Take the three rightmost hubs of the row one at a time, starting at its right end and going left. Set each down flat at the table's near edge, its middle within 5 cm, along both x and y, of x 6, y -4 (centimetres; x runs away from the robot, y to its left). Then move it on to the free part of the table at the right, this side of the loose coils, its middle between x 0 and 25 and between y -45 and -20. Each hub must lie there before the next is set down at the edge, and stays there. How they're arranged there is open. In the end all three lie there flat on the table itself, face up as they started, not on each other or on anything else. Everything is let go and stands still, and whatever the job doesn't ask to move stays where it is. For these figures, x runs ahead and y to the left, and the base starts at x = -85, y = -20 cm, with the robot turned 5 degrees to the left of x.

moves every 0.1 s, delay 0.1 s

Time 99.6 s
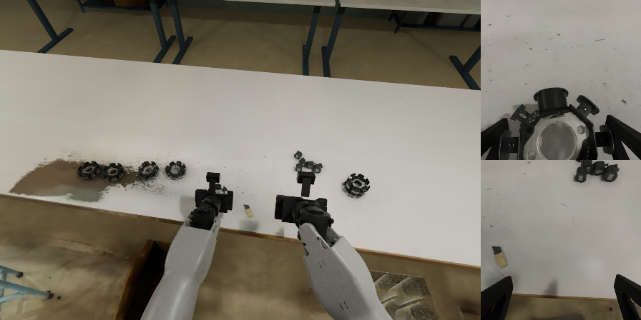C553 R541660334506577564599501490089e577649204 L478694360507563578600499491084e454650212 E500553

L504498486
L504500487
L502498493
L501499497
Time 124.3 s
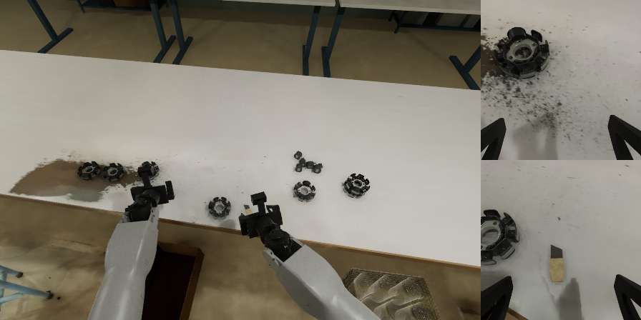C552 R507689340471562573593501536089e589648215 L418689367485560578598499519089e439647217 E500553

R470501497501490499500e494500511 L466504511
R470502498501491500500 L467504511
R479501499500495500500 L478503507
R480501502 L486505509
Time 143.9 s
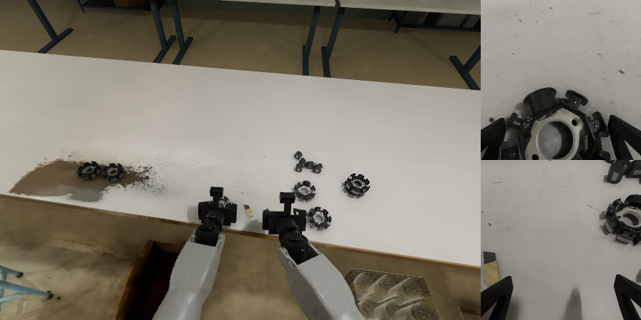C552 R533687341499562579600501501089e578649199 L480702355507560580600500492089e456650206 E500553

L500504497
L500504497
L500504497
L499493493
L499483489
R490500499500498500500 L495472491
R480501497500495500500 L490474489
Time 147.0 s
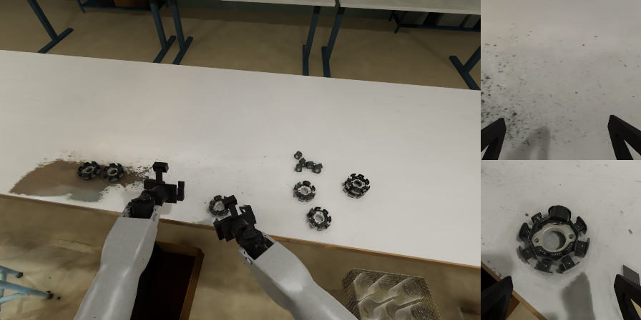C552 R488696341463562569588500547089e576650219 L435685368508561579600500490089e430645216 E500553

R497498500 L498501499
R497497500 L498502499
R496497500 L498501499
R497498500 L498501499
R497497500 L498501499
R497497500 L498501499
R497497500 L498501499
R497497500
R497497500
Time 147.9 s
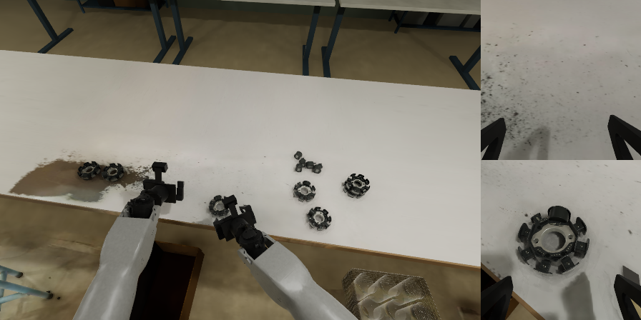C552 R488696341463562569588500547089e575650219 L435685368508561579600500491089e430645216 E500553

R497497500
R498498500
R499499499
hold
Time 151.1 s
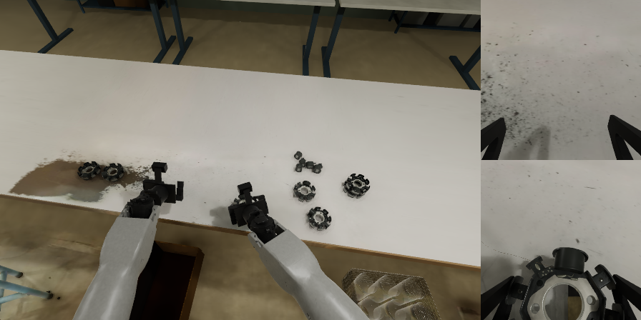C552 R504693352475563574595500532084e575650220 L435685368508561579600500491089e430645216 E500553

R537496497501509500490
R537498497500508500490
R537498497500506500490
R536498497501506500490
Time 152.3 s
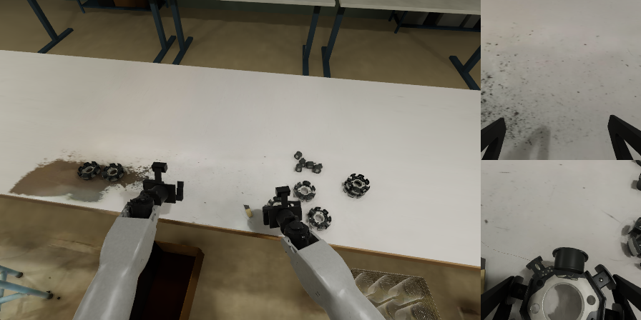C552 R532695350488563577599499516084e584649210 L435685368508561579600500491089e430645216 E500553

R506504501
R507504501
R507503501
R507503501
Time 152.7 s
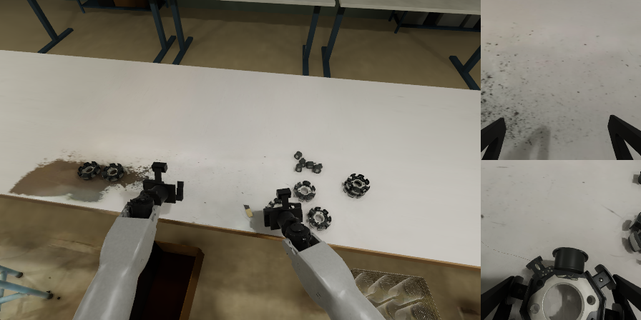C552 R533698350487563577599500516084e584649210 L435685368508561579600500491089e430645216 E500553

R506502501
R504499501
R503498501
R502497502
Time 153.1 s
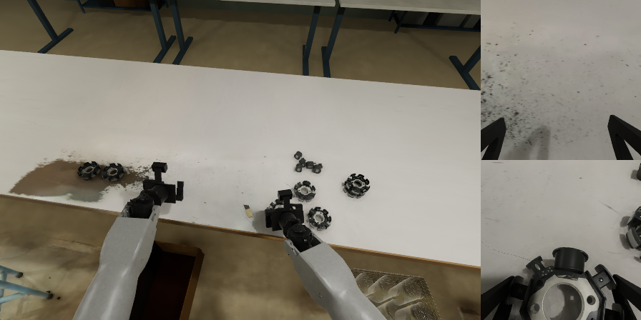C552 R534699350488563577599500516083e585649210 L435685368508561579600500491089e430645216 E500553

R502497501
R502497501
R502497501
R502496502
R502496502
R502497501
R501497501
R501497501
R501497501
R501497501
R501504501
R501511501
R501514500
R500512500
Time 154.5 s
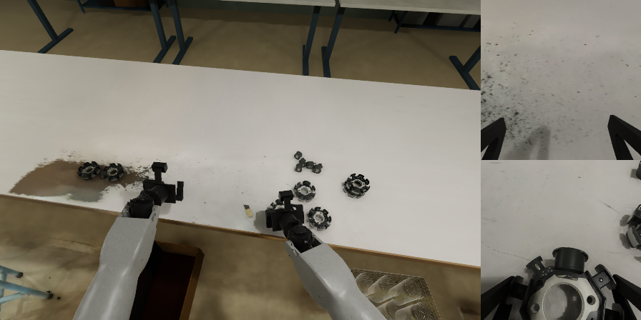C552 R535703350488562577599500516084e585649210 L435685368508561579600500491089e430645216 E500553

R499504502500500500514
R499499502500500500508
R499499501500500500506
hold
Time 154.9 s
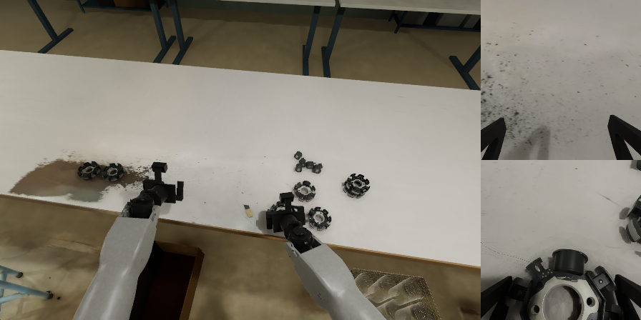C552 R536703350488562578599500515089e585649210 L435685368508561579600500491089e430645216 E500553

hold
R498501499
R498501499
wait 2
R500489497
R501478493
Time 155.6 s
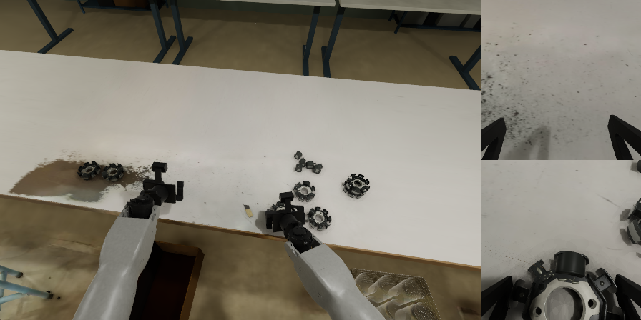C552 R535702350488562577599500516089e585649209 L435685368508561579600500491089e430645216 E500553

R501469487
R503469482
R504476475
R503480470
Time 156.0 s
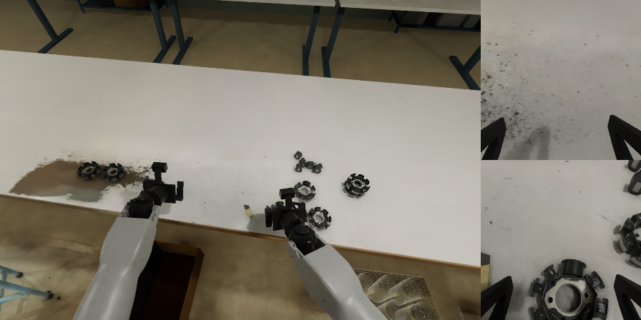C552 R534689345487561578599500516089e586648204 L435685368508561579600500491089e430645216 E500553

R500485470
R500490473
R501493479
R502496485
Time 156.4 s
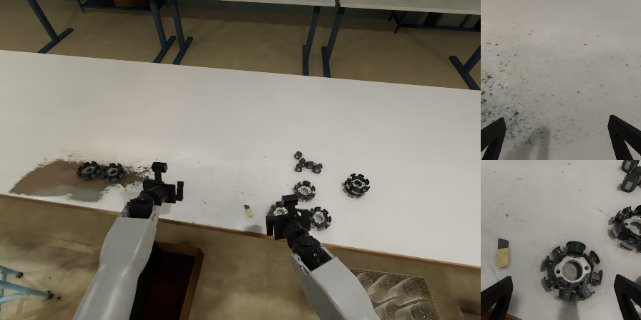C552 R533683336487561578599501516089e588647196 L435685368508561579600500491089e430645216 E500553

R501496488
R501497488
R501497489
R502498490
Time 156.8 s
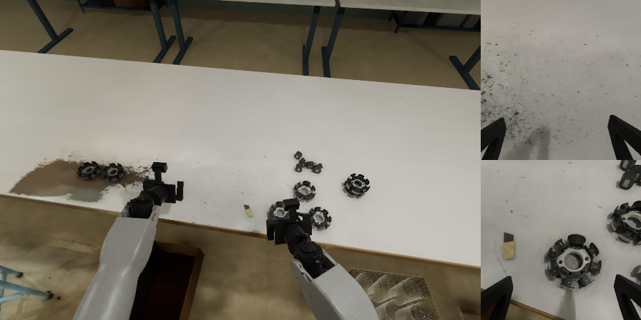C552 R533681332486561578599501516089e589646193 L435685368508561579600500491089e430645216 E500553

R502499491
R501498490
R502498490
R502499493
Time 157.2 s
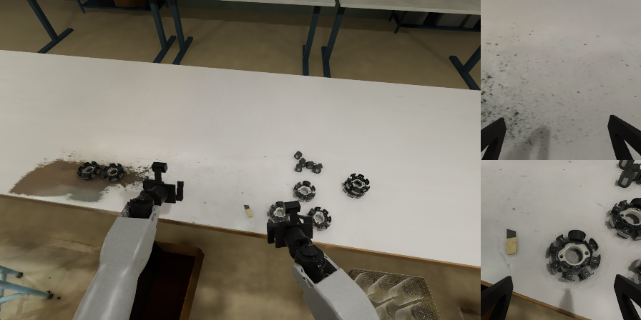C552 R533680330487561578599501516089e589646191 L435685368508561579600500491089e430645216 E500553

R502501496
R502501498
R502501498
R501501498
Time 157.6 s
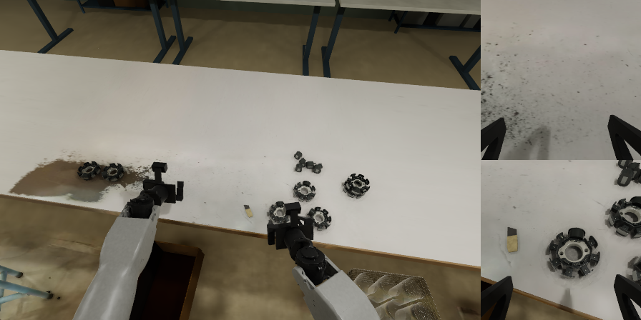C552 R534680329487561578599501516089e590646190 L435685368508561579600500491089e430645216 E500553

hold
hold
hold
hold
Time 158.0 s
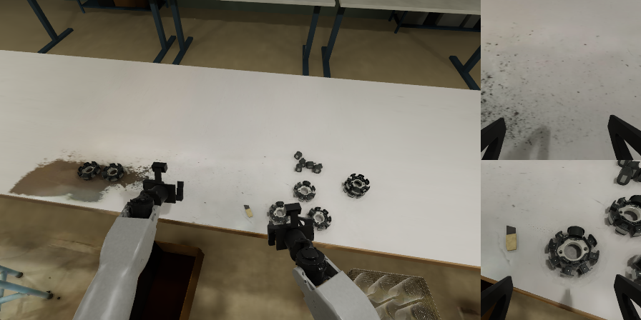C552 R534680329487561578599501516089e590645190 L435685368508561579600500491089e430645216 E500553

hold
hold
hold
hold
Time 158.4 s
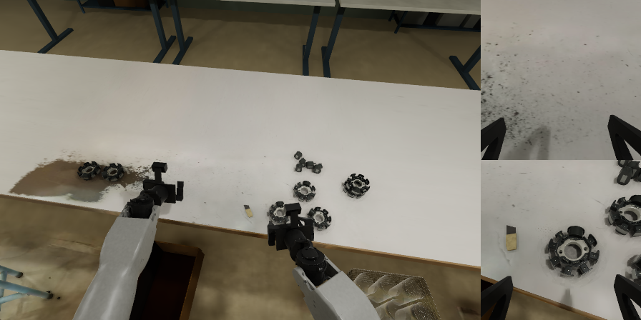C552 R534680329487561578599501516089e590645190 L435685368508561579600500491089e430645216 E500553

hold
hold
hold
hold
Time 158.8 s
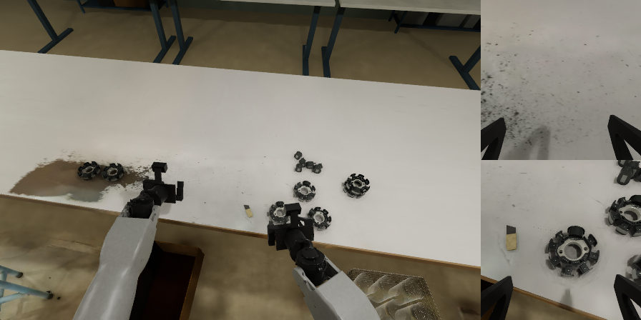C552 R534680329487561578599501516089e590645190 L435685368508561579600500491089e430645216 E500553

hold
hold
hold
hold
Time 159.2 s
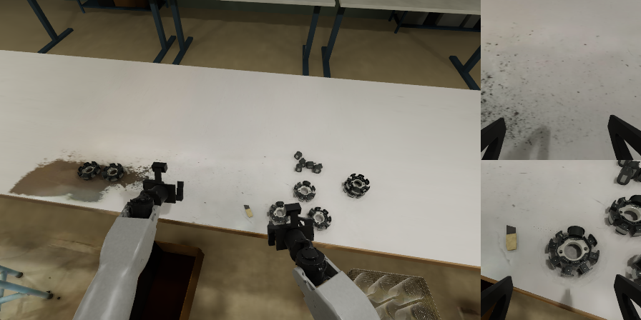C552 R534680329487561578599501516089e590645190 L435685368508561579600500491089e430645216 E500553

done
